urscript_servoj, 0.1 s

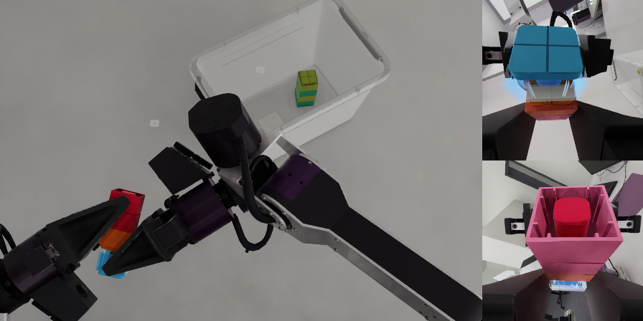R joints 45 105 97 -27 -66 35, 197 139 341, -44 87 -24, 43 -3 -90, 31. L joints -4 56 28 53 55 91, 255 131 366, 48 -85 24, 43 -2 -90, 31. Camera 49 11 946, 40 -2 -92, -5 -100 0
servoj([0.7932, 1.8307, 1.6863, -0.4626, -1.1601, 0.6172]) # right
rq_move(166) # right
servoj([-0.0623, 0.9802, 0.4855, 0.9166, 0.9545, 1.5914]) # left
rq_move(165) # left

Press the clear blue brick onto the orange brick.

servoj([0.7799, 1.8673, 1.7446, -0.4962, -1.1756, 0.5922]) # right
rq_move(255) # right
servoj([-0.0606, 0.9822, 0.4836, 0.9117, 0.9472, 1.5933]) # left
rq_move(255) # left
